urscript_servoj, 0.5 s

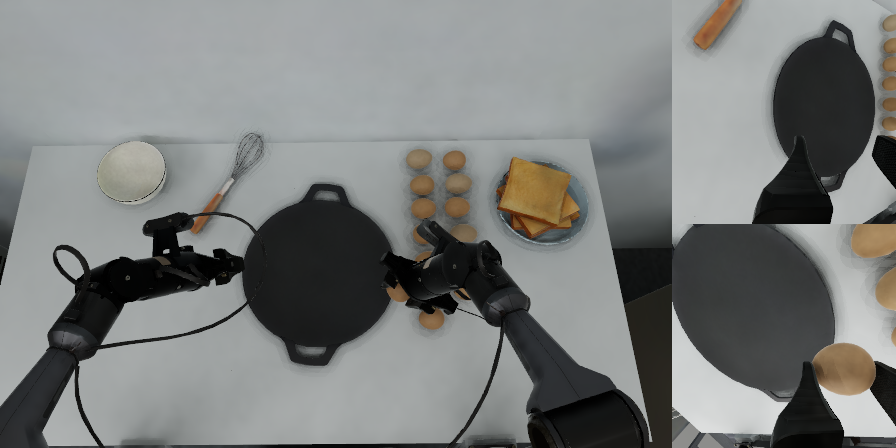R joints 15 93 -56 24 49 33, 287 -150 99, 6 35 -93, -53 -78 -33, 47. L joints -11 84 -53 -37 40 7, 321 148 154, 34 -45 -82, -2 -88 47, 59. Camera 67 -48 985, 36 1 -93, -2 -100 -1
servoj([0.2623, 1.6219, -0.9737, 0.4225, 0.8515, 0.5837]) # right
rq_move(134) # right
servoj([-0.1861, 1.4643, -0.9180, -0.6381, 0.6942, 0.1292]) # left
rq_move(104) # left

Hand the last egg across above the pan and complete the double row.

servoj([0.1041, 1.3559, -0.6648, -0.0288, 0.7030, 0.1699]) # right
rq_move(147) # right
servoj([-0.2256, 1.4117, -0.9326, -0.0132, 0.7228, -0.2190]) # left
rq_move(105) # left
